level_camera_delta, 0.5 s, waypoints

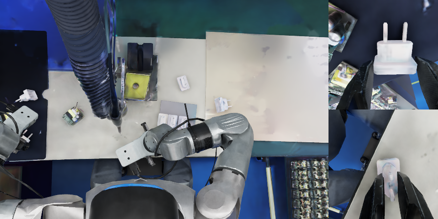R -6 835 -24, -30 94 -16, -45 1 90, 12. L -344 835 -10, -8 99 -15, 83 -1 -55, 43. Camera 857, 8 99 10, 100 -8 0

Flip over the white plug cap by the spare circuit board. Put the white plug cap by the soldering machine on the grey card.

R501489500500496500488 L501494501500500500457
